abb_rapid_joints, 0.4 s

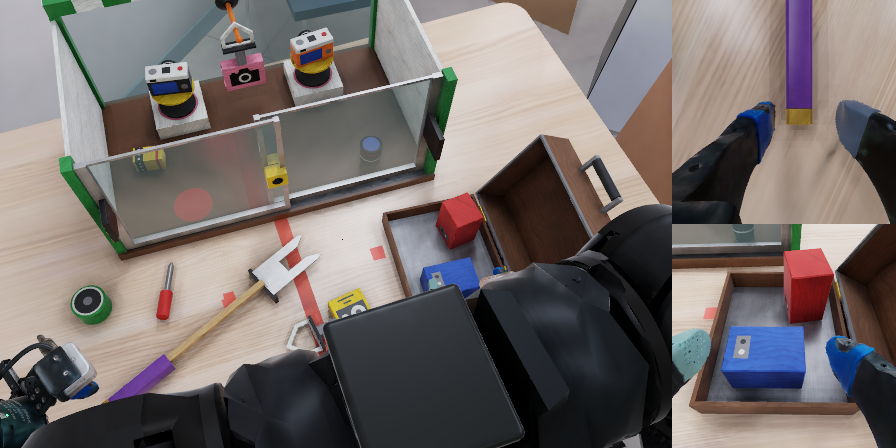R joints -40 6 -1 84 11 -6 29, 183 -189 81, 94 -10 -34, -11 -99 0, 78. L joints -10 -66 55 65 -12 -39 -24, 195 271 49, 23 -54 -81, -92 -40 1, 37. Camera -51 66 787, 45 -16 -88, -34 -94 0
T_ROB_R: MoveAbsJ [-39.9,5.7,-1.3,84.1,11.0,-6.1,28.9], vmax, fine, tool0;
T_ROB_R: g_MoveTo 78.2;
T_ROB_L: MoveAbsJ [-10.2,-66.4,54.9,64.5,-12.3,-38.8,-24.2], vmax, fine, tool0;
T_ROB_L: g_MoveTo 37.4;

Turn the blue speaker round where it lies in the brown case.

T_ROB_R: MoveAbsJ [-36.7,7.4,-5.2,78.3,13.8,-8.7,33.5], vmax, fine, tool0;
T_ROB_R: g_MoveTo 78.4;
T_ROB_L: g_MoveTo 38.6;
